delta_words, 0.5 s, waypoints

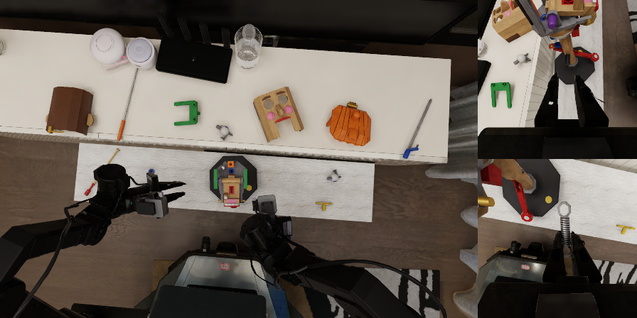R 71 804 -106, -4 89 44, 100 0 10, 10. L -150 764 -38, 84 51 19, 4 28 -96, 22. Camera 870, -1 100 5, 100 1 0

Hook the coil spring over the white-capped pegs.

R left 42 up 77 away 16 tipaway 2 ccw 8 tipleft 1 close 10 L left 39 up 11 away 3 tipnear 9 tipright 10 close 1
